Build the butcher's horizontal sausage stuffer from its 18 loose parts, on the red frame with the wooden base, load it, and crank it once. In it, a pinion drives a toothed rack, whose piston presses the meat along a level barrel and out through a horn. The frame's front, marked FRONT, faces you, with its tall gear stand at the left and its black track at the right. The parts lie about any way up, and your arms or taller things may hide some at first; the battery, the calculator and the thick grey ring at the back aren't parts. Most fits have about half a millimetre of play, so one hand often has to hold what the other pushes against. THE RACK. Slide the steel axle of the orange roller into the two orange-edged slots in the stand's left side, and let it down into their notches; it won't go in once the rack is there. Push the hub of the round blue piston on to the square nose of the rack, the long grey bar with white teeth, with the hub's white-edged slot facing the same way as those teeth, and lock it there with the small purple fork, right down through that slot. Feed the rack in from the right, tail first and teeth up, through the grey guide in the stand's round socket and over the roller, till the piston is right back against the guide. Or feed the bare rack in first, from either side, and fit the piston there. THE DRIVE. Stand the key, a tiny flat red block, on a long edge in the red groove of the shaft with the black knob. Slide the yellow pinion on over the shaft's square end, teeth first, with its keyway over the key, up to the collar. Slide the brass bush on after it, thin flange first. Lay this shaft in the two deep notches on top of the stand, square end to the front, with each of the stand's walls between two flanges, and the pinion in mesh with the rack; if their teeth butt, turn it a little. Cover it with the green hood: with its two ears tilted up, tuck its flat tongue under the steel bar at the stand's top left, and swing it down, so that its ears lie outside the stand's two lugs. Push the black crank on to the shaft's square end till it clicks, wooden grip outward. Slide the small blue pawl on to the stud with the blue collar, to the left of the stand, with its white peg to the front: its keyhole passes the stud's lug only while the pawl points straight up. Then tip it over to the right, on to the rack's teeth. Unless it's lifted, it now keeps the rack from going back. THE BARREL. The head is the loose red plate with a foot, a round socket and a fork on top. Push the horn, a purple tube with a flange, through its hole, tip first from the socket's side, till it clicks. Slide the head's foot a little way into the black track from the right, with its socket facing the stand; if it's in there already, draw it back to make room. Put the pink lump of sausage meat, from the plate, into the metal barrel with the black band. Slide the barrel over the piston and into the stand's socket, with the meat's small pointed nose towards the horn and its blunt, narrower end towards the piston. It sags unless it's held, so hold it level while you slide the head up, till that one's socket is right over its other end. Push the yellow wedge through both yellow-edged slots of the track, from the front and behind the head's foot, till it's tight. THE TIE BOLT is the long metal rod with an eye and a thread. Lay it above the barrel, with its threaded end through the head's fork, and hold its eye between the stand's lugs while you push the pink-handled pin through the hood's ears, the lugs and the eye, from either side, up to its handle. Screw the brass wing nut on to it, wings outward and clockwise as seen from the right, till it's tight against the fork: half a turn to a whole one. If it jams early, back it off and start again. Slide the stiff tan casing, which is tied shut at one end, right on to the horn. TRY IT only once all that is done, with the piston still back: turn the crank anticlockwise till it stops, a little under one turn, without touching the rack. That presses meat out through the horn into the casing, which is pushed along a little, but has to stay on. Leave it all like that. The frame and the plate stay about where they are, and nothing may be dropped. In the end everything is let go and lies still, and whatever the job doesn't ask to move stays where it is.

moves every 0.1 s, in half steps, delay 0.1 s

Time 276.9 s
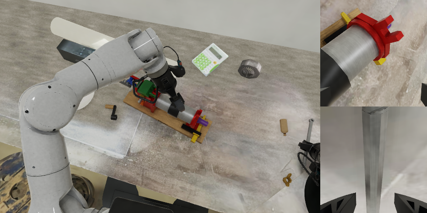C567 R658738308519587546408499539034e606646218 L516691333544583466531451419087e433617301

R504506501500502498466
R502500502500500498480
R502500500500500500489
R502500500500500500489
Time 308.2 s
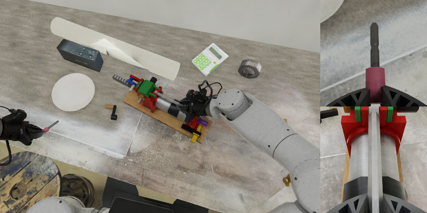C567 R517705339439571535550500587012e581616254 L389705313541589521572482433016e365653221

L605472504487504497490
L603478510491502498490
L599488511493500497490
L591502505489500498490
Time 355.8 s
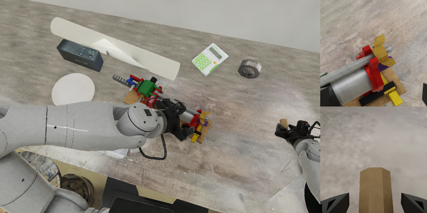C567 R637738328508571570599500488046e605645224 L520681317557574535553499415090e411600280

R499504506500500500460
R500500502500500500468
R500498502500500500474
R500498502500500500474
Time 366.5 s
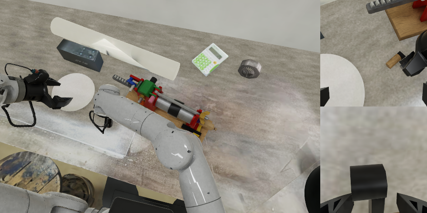C567 R445739346487597521402484514031e511652284 L411683344543582538566500425090e411589257

R498502500500500500477
R498502498500500500491
R497502497500500500491
R497502497500500500491
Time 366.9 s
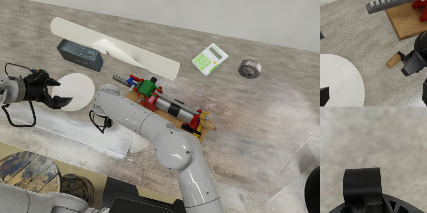C567 R445739346488597521402484514010e511653284 L411683344543582538566500425090e411589257

R499502496
R499502496
hold
hold
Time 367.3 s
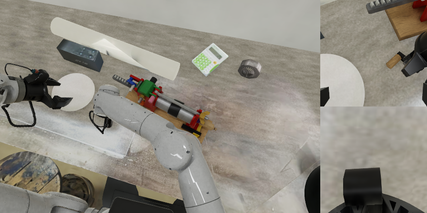C567 R445739346488597521402485514010e511653284 L411683344543582538566500425090e411589257

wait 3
R498484498
R498466498
R503436512
R507418521504502499491
R512398536510506500491e515466501 L516500497508508500500
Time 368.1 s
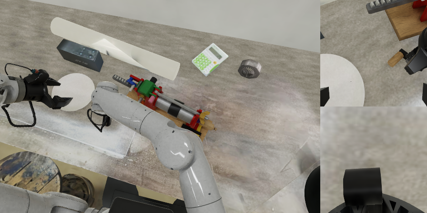C567 R445731346488597521402485514010e512649284 L411683344543582538566500425090e410589256

R518386543512506497491e512466499 L529500494516518499500
R522382542510506500491 L560500485528532496491
R524380544512508499491 L584500480538544496491
R536382541512508499491 L601502474542550495487
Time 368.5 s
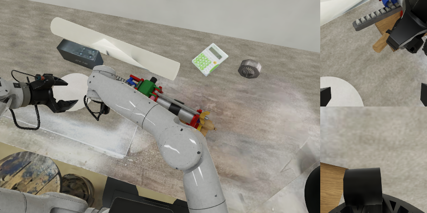C567 R448710354491596528402486516010e514641283 L420683342551575542552513415084e408589253

R541384538512508499491 L607502475544550496492e463512481
R553386536512510497491 L605504475540546497489e461516488
R558390530512510497491 L606498477540544495492
R569394524510510500491 L602500478538542496489
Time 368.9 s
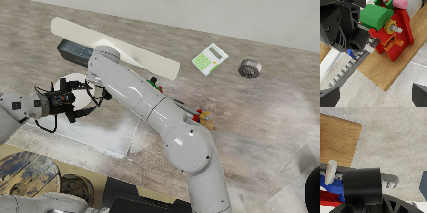C567 R457687360494593535403486521010e518631281 L441683338567560543520541411070e402591250

R578400518510510500491 L601504474536538496493e447532510
R590412509508512500491 L605504473536538496490e426548510
R598424501506512501491 L613492475539540491492
R607438491506512501491e585442469 L617492472541538491488
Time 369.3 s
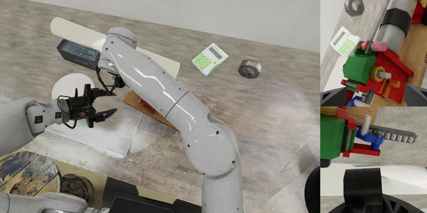C567 R471671363497591541405485526010e527622279 L458684334578550538499562421059e395596252

R613450484505514503491e590442460 L620498468539538491491
R622468476502514502491 L621496463539538490493e446580561
R622480467498514502491 L619494464538534488500e454586569
R613496457495514503491 L620486459535532484500
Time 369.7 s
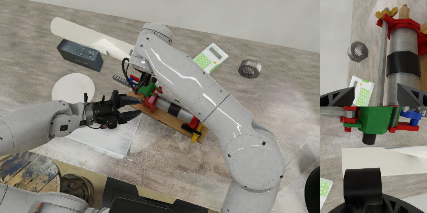C567 R496662359500591542408483535010e548612271 L485682328590534527482585451046e385609264

R612506451493516504491e584478445 L619488456533530485500
R606522442491514504491e577482440 L609490456530526485500e527542584
R605528438490516502491 L600492454528522486500e540534579
R591540429485516505491 L572494466520516487500
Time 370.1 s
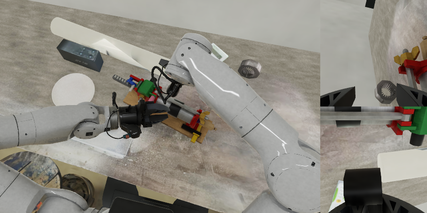C567 R518665348501593537413483546010e565609261 L508678320597518515485597479046e386619279

R578546424481516506491 L549500473511512494500
R560554419477516505491e542500458 L524500489505504497500
R542556419473516506491e527496463 L509500494
R524542440479512505491 L502502498
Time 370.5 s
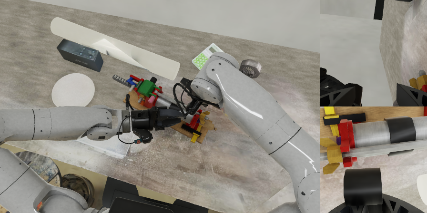C567 R532676331500598521419488557010e576610253 L516677316599513511488599488046e392620286

R511528459484510503491 L500500500
R502512481494506501491
R501504496e492488493
Re491488496
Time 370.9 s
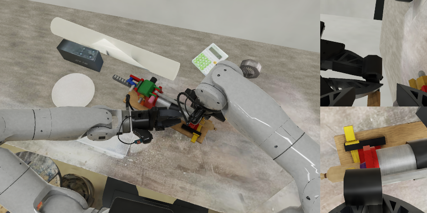C567 R533681324499599512423491563010e578611251 L517677316599513510488599488046e392620286

R502496502
R500496502
R500496502
R500496502
R500496502
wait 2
L516500500499498504500
L531500501500496508500
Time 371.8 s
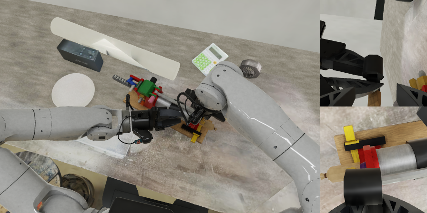C567 R534681324499599512423491563010e578609250 L516677316599513510489599488046e392620286

L553504499501498512500
L569508499499498515500
L561512499500500510500
L544512496e537506527
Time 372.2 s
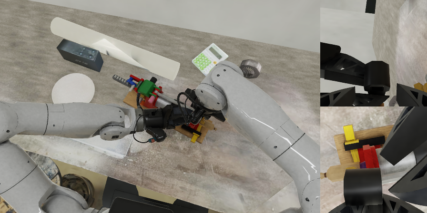C567 R534681324499599512423491563010e578609250 L527677317597520514482597487046e401616290

L520510500500500502460e516510517
L506506499500500500460
L502504500500500500470
L500502500500500500478
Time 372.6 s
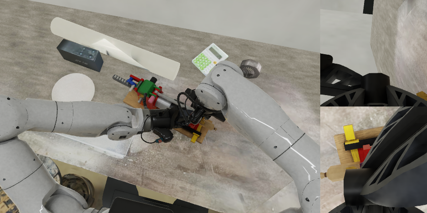C567 R534681324499599512423491563010e578609250 L531678317597521514481597487024e405617293

L500502500500500502478
L500502500500500502478
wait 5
R500500500500500500522
R500500500500500500523
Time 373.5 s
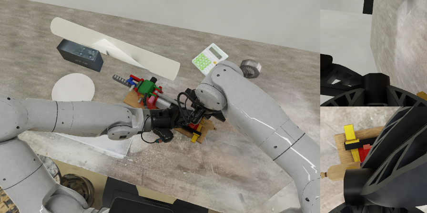C567 R534681324499599512423492563010e578609250 L532678317597521514481597487024e405616293

R500500500500500500517
hold
hold
hold
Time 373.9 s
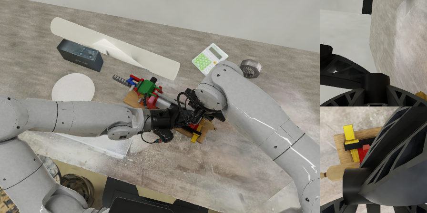C567 R534681324499599512423491563031e578609250 L532678317597522513480597487024e405616293

hold
R502488498
R502476498
R501450496
R501434494e474464477
R499442496e470460476
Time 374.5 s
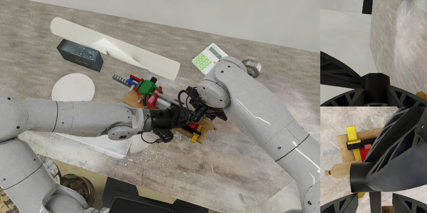C567 R533674322498599512423491563031e577607248 L532678317597521513480597487024e405616293

R506462499
R506484499
R504494499e491492496
Re491492498
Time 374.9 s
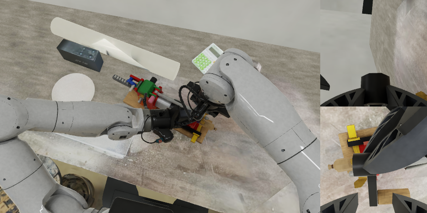C567 R533667322499599513423491563031e573603245 L532678317597521513480597487024e405616293

hold
hold
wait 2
R488510509497502505506 L502506489488500501490
R477520515496504511506 L503512477478502503490
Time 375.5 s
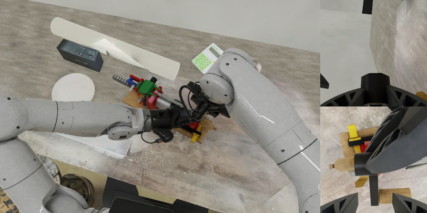C567 R533667322498599512423491563032e572602246 L532679317597522513480597486024e405617293

R452540531491510524520 L501526457459504507490
R432554544487516536517e479522554 L497534447443504510490
R421564552484520540529e478534566 L483536450436502514490
R422564554484520540521 L472536457436500516490e469522497
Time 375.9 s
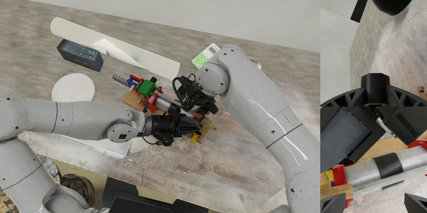C567 R521675329479597507432480570056e570606254 L531684309595530503474585455024e404618293

R415566553483520543528 L455534471436494518490e454524487
R412564554483522545518 L442532480434488518490
R417562553485520542510 L423532496439482521490
R425560549484518538500 L412528509442478523490
